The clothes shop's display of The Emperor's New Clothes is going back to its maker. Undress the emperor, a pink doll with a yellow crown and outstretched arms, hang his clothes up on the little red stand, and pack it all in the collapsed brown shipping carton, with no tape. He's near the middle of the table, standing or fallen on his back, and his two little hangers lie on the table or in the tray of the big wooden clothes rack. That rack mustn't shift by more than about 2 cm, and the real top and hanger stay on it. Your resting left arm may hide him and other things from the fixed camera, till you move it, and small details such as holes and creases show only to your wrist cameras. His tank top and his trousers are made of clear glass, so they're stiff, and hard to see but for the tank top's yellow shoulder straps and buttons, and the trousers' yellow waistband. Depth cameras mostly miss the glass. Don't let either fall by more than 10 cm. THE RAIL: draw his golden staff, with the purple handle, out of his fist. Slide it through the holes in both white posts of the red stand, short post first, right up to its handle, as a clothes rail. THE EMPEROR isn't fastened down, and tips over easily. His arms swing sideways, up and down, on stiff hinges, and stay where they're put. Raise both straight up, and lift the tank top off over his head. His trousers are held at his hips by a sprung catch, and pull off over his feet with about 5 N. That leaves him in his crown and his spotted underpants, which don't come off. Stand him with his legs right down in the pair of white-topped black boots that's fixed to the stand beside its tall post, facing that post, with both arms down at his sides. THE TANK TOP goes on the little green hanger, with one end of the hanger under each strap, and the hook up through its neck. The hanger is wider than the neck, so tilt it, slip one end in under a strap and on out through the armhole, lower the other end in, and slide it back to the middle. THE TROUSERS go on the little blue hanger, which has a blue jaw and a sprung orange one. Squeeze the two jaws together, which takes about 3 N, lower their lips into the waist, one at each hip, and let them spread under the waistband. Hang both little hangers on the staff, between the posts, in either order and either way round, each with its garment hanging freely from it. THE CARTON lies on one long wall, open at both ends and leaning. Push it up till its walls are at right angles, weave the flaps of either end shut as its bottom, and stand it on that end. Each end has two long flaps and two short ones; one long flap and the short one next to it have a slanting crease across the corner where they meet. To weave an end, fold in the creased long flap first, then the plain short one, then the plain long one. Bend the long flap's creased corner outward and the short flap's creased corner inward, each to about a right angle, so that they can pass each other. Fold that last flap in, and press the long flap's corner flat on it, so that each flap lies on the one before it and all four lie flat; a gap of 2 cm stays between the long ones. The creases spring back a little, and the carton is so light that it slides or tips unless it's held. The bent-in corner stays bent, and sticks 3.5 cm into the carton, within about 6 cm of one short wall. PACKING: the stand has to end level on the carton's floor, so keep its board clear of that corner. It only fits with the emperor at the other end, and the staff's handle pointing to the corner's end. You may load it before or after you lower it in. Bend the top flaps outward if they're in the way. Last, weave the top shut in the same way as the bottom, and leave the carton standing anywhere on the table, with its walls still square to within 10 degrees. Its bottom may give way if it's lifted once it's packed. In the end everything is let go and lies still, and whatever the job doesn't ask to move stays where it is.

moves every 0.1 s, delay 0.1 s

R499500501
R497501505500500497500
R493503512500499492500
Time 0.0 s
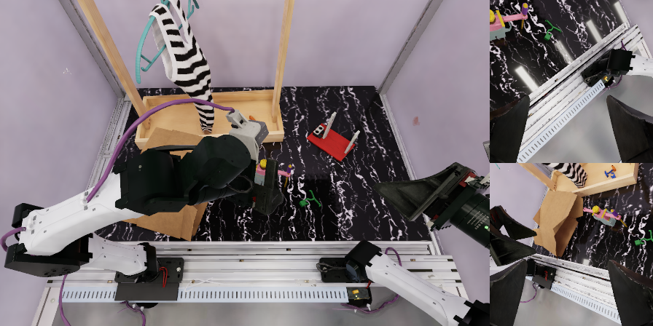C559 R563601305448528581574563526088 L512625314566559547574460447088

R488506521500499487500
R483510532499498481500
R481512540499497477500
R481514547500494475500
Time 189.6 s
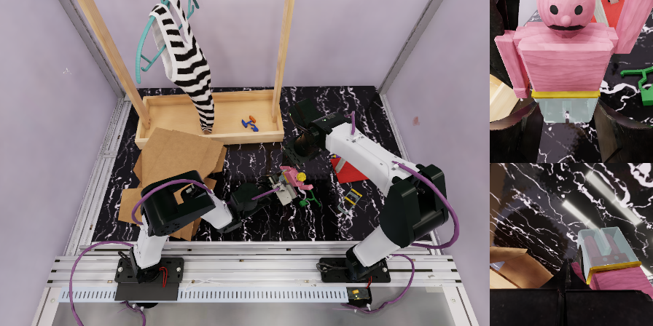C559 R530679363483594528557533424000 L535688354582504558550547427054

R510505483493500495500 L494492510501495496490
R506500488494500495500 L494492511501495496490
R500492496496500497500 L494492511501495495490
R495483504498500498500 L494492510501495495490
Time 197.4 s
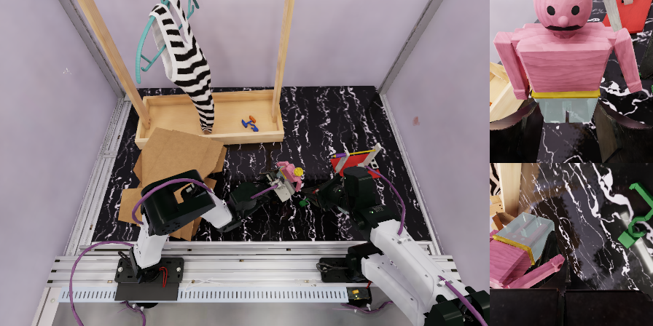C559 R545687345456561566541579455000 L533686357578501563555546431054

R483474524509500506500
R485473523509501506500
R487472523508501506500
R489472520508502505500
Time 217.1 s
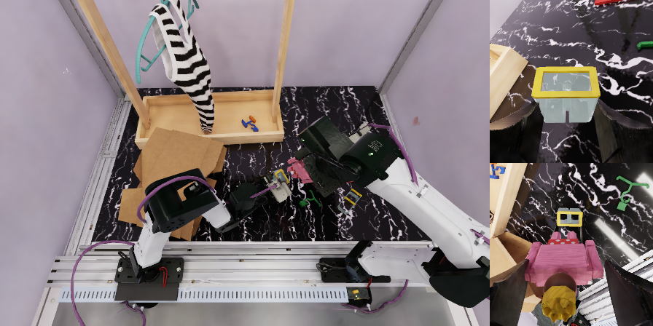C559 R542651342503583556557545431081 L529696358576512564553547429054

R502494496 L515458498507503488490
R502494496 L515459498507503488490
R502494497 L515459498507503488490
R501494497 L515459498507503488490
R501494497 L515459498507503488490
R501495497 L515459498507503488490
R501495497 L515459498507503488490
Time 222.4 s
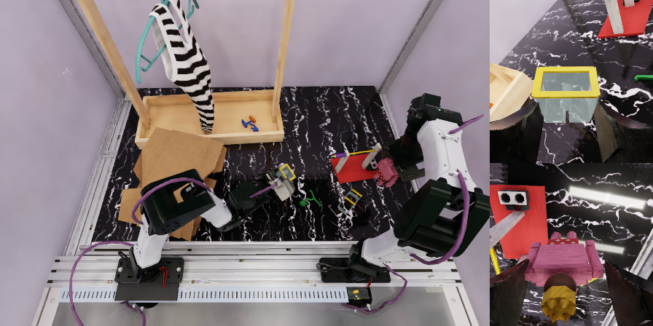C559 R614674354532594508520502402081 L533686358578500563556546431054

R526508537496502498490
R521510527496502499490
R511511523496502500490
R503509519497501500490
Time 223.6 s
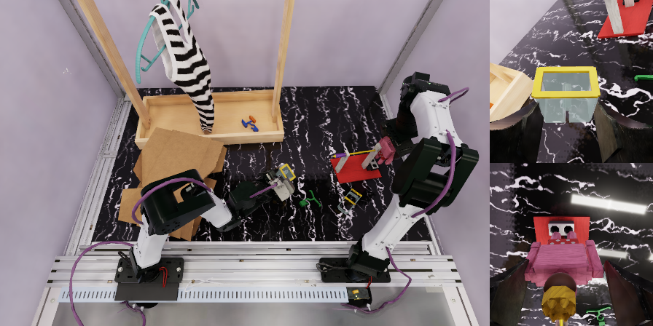C559 R620678377536593506517500402081 L533686358578500563556546431054

R496509500497500501490
R496512498497500502490
R496513497497500502490
R496513497497500502490
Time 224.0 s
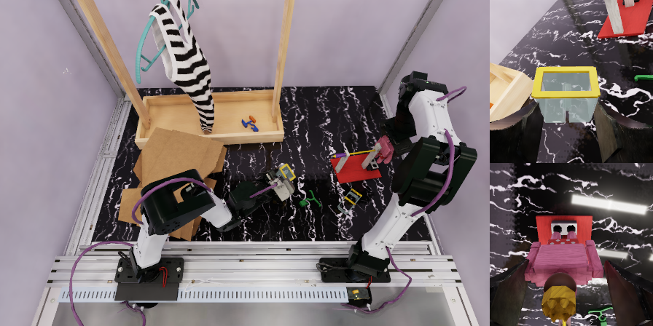C559 R620678378536593506517500401081 L533686358578500563556546431054

R496513497497500502490
R496513497497500502490
R496513497497500502490
R496513497497500502490
R496513497497500502490
R496511497497500501490
R496510497497499501490
R497510497497499501490
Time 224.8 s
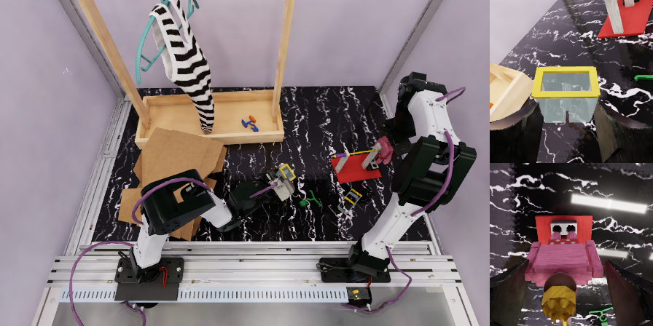C559 R620678378536593505517499401081 L533686358578500563556546431054

R498510496497499501490
R498510496497500501490
R498510496497500501490
R498510496497500501490
R498510496497500501490
R498510496497500501490
R498509497
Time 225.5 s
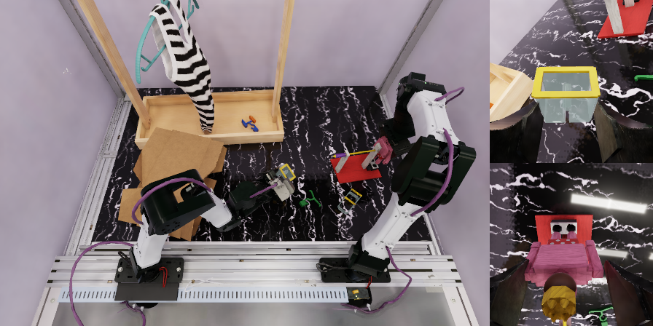C559 R619679377536593505517499401081 L533686358578500563556546431054

R499506498
hold
hold
hold
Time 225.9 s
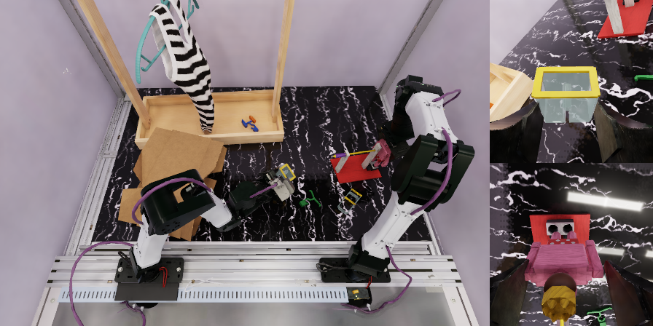C559 R619681377535594503517497401081 L533686358578500563556546431054

hold
R502500502
R503502504500501500490
R504502504
R504504504
R504502504
R504499504
R503499503
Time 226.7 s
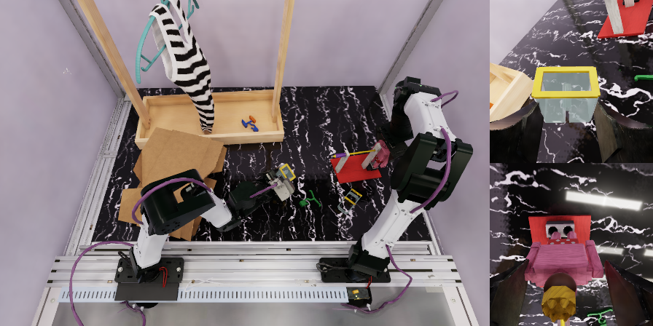C559 R619683377535594502517496401081 L533686358578500563556546431054

R503499501
R503499501
R503499500
R502499500
R503499500
R503499500
R503499500
R503499500
R503499500
R502499500
hold
R502499501501500500490
R504499502502500500490
R504499502
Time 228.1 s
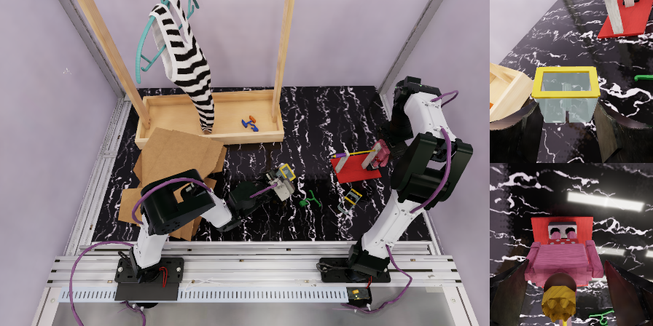C559 R619683378535594503517497401081 L533686358578500563556546431054

R503499501
R502499499
R502499498
R502500498
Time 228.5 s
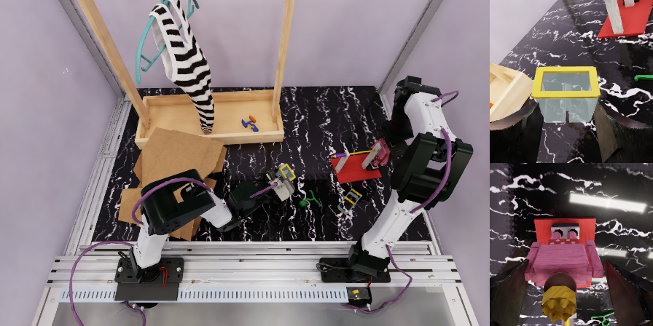C559 R620683379535593504516498401081 L533686358578500563556546431054

R502502498
R502503498
R502503498
R502503498
R502503498
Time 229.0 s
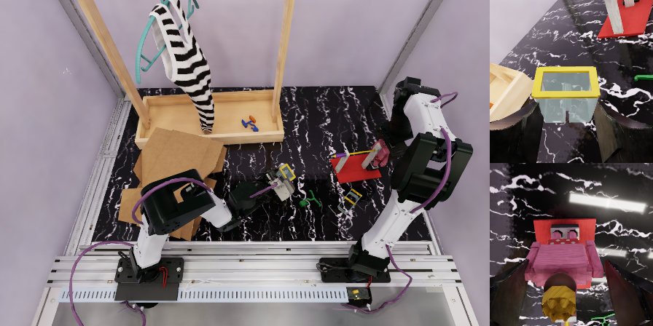C559 R620684379535593504516498401081 L533686358578500563556546431054

R502503498
R502503499
hold
hold
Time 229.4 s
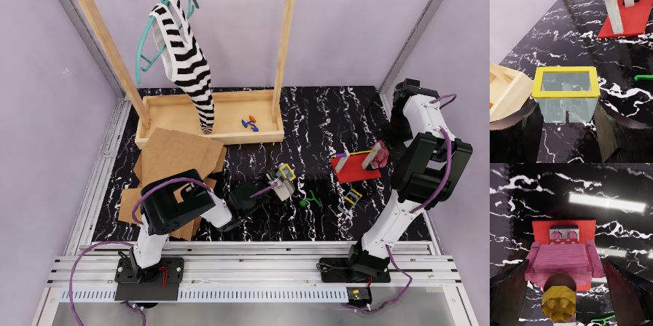C559 R620685378535593503516498401081 L533686358578500563556546431054

hold
hold
hold
hold
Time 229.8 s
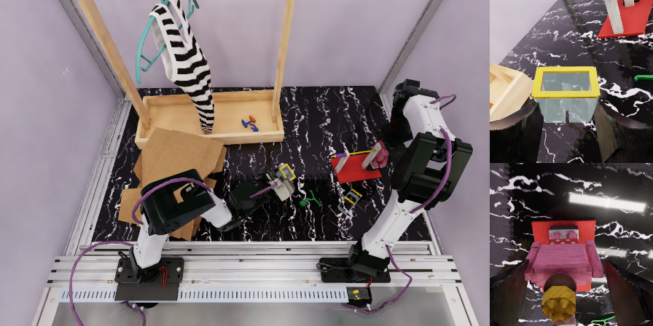C559 R620686378535594503516498401081 L533686358578500563556546431054

R500498500
R500498500
R499498500
R499498500
R499498500
R499498500
R499498500
R499497500
R499497500
R500497500
R500497500
R499497500
R499497500
R499497500
R499498500
R499497500
R500498500
R500498500
R499497500
R499497500
R499497500
R500500500
R500503500
R499506500
R500508500
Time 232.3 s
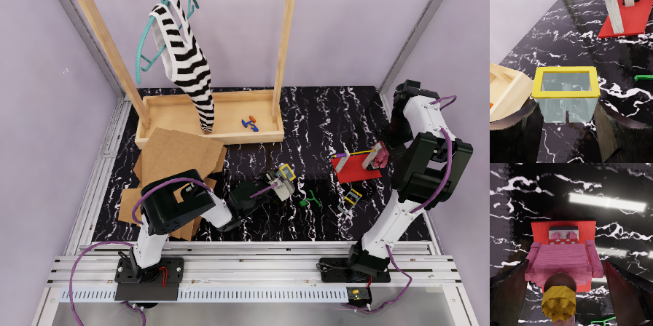C559 R620687378535594504516498401081 L533686358578500563556546431054

R500505500
R500505500
R500506500
R500505500
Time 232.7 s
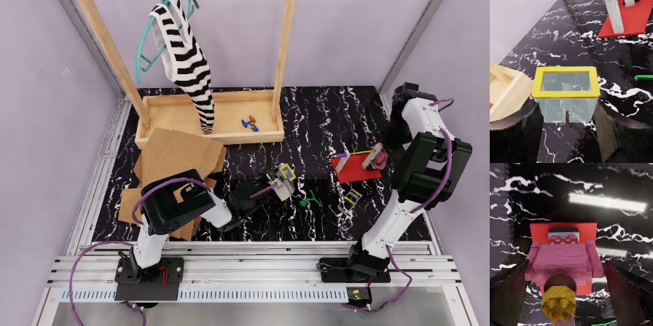C559 R620688378535594504516498401081 L533686358578500563556546431054

R500507500
R500500500
hold
hold
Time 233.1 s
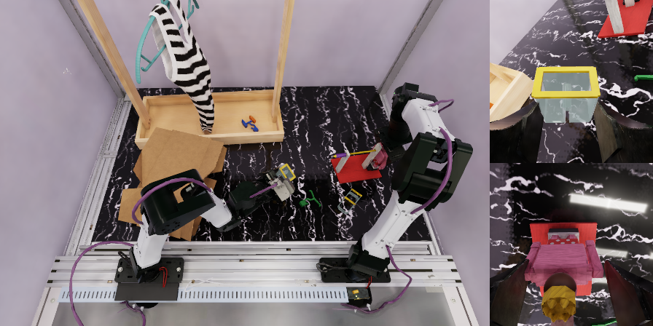C559 R620689378535594504516498401081 L533686358578500563556546431054

hold
R500500500500500500514 L492497498497499499490
R500500500500500500508 L485495497495499498490
R500496500500500500507 L472490494491497496490
R500491500 L463479492488496493490
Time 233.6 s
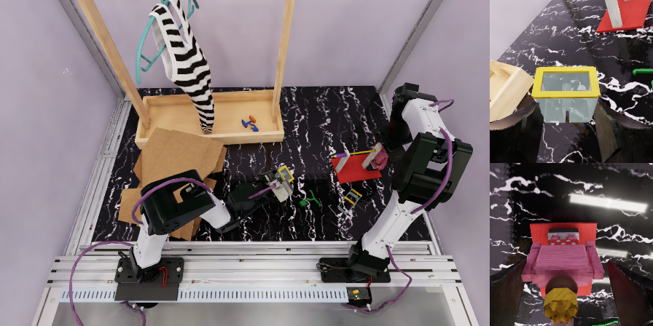C559 R620688378535594504516498401087 L531688356578503563555545429054

R500487500 L459470493487495490490
R500481500 L456470495486494489490
R500477501 L456478494484494490490
R499475499 L454487492482495493490
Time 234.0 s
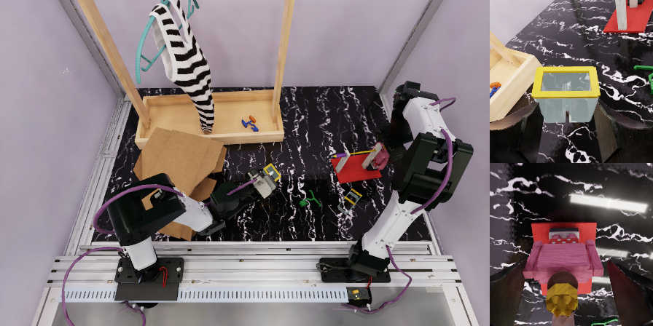C559 R621686378535593505516499401088 L519679354575502566561533429054

R498480498 L465494493484496495490
R498479496 L465495492484496495490
R498477496 L464499491483496496490
R498475497 L460502490482496497490
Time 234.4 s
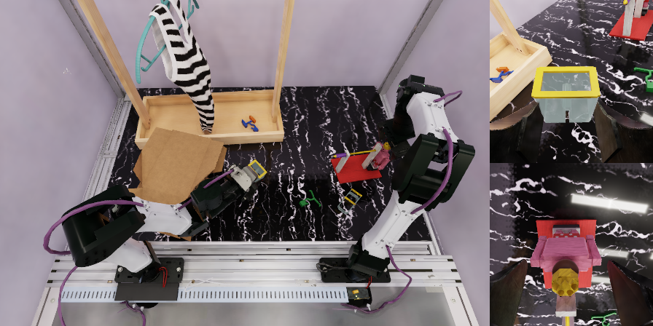C559 R621681379535593505516499401088 L508673352573504569567520428054

R492468494 L460498491483496496490
R485463489498499500500 L463499490483497496490
R485470488 L474509490485498499490
R477470484499498499491 L482515491487499502490
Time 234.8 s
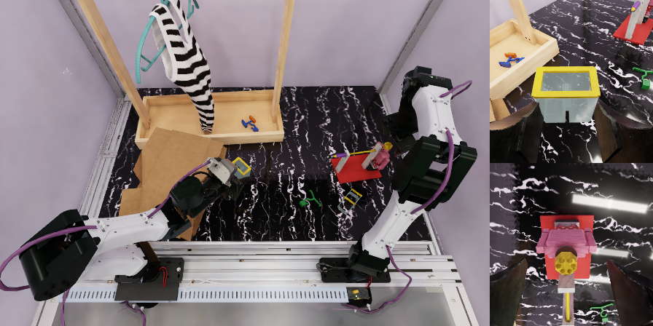C559 R621673378536593506516500401088 L497667350570505572571508430054

R469469481500497497491 L489518492488500503490
R463464479501497496494 L489518494490500503490
R471473482500499497500 L490511496492499501490
R471481478498500497492 L492506497495499500490
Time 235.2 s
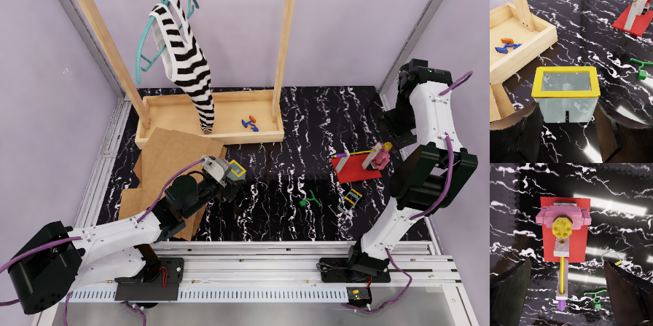C559 R614666376536593509521501402079 L494670349570511571571503430054

R470489476497500496492 L495506498496499500490
R463490473497499495494 L495506498496499500490
R470490477499499496500 L495505499497499500490
R471490477500500495492 L495505499497499500490
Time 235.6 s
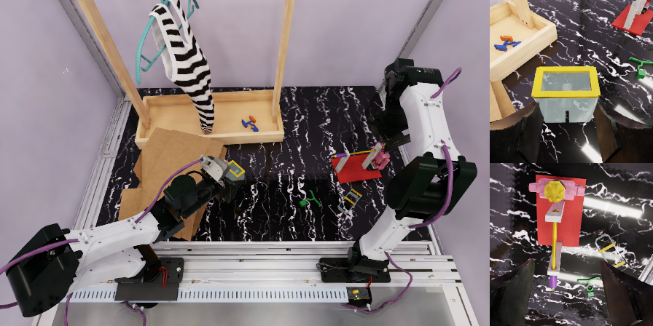C559 R602661371538592511526501403072 L493670348570512571571502430054

R472496476500501495492 L495505499
R465500473499500494494 L495505499497499500490
R471500479499500495500 L495505499
R473503479500501495491 L495505499
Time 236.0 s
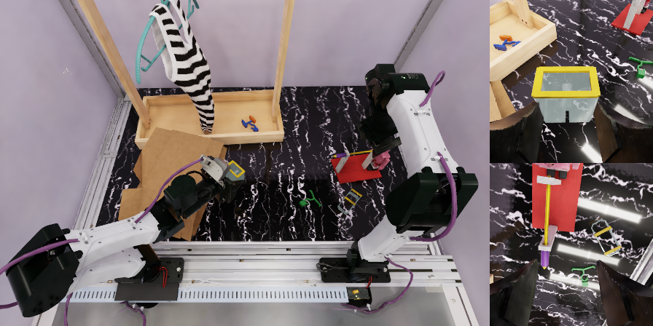C559 R592659365540591514530501405064 L493670348570512571571502430054

R474507479500502494492 L495505499
R468512474500501493494 L495505499
R474508481501500495500 L495504499
R477510483502501495493 L497502499
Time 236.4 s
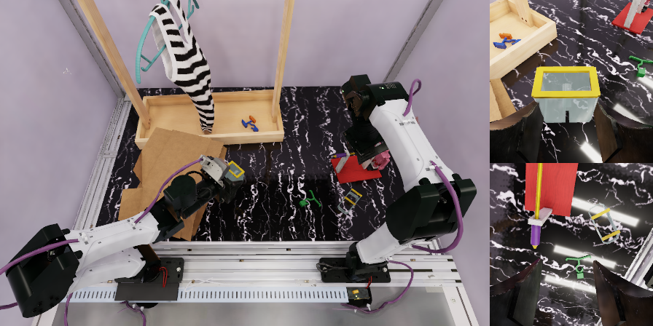C559 R581661359542590515534500406056 L493671348569513571571501430054

R479513483502502494493 L497502500
R473519480502501493495 L497502500
R477515485502501495500 L497502500
R480516487503502495500 L497502500
